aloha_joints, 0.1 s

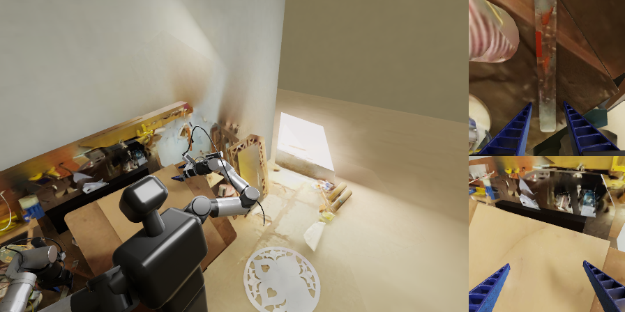R joints 43 -61 -72 -122 -125 50 -125, 341 -420 275, 90 35 -27, 37 -93 4, 103. L joints -54 73 -37 -104 82 87 89, 396 272 14, 13 -12 -98, -67 -75 0, 47. Camera -577 348 1082, 47 -72 -52, -84 -55 0
[-0.938, 1.276, -0.647, -1.821, 1.435, 1.527, 1.561, 0.46, 0.753, -1.056, -1.251, -2.132, -2.190, 0.871, -2.184, 1.00]

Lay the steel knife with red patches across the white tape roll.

[-0.931, 1.273, -0.652, -1.818, 1.428, 1.519, 1.565, 0.44, 0.753, -1.056, -1.251, -2.132, -2.190, 0.871, -2.184, 1.00]
